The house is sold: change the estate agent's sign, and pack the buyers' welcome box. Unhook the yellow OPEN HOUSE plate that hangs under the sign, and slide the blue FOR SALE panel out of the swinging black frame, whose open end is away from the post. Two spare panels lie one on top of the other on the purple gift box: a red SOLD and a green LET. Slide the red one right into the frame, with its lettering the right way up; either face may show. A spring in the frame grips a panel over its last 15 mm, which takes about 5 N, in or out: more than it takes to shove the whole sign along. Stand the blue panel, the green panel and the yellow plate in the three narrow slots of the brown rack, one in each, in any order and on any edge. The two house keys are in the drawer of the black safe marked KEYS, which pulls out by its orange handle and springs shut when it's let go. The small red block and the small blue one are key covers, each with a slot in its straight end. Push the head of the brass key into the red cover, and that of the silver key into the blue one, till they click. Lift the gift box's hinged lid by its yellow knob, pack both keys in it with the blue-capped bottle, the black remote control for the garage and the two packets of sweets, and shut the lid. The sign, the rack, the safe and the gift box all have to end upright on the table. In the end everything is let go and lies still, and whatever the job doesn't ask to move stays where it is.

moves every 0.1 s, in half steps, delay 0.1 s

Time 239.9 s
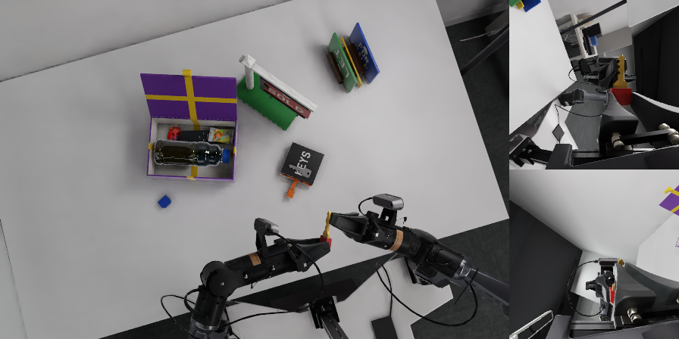C583 R531764257410467526471594519009 L530766244593523528529406481031

L502500521
L501500517
L502500513
L500502506
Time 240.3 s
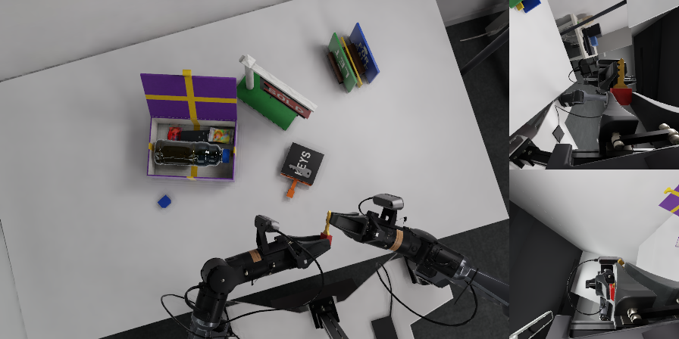C583 R531764257409467526471594519009 L530766245593523528529406481031

L500504500
hold
L499502504
L499502504
L499502504
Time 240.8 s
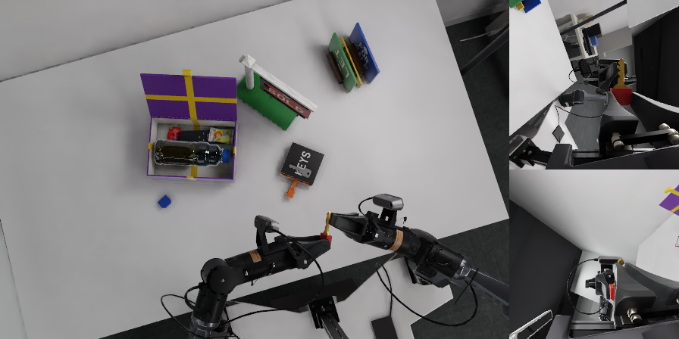C583 R531764257409467526471594519009 L530766245593523528529406481031

L499502504
L499502504
L499502504
hold
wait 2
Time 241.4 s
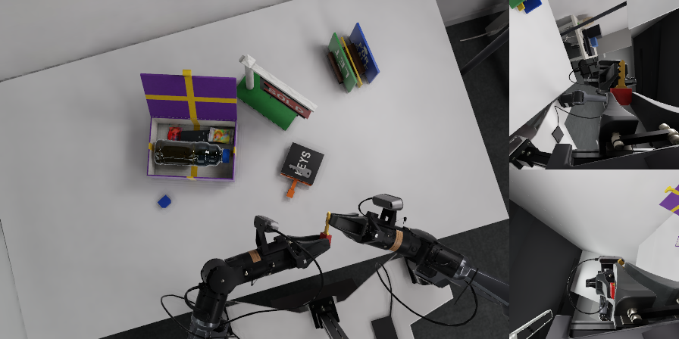C583 R531764257409467526471594519009 L530766245593522529528406482031

R502500501500500500514
R502500501500500500512
R500500500498500501509
hold
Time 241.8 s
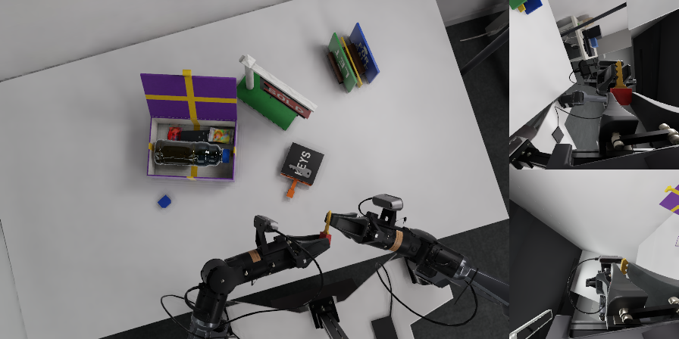C583 R531764257409467525471594519019 L530766245593522530528406482031

hold
hold
R527514493501500498500
R552530486502500494500
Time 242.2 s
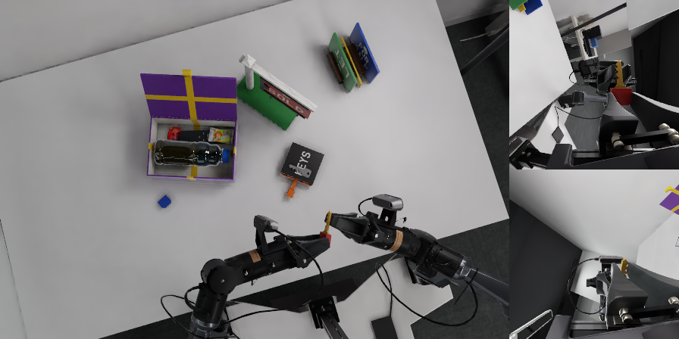C583 R532764257409467526471594519019 L530766245593522530528406482031

R555530482
R521542485507502483500 L487516523493492509490
R488552490512504472500 L474530547485482517490
R484544499512506474500 L474530547485482517490
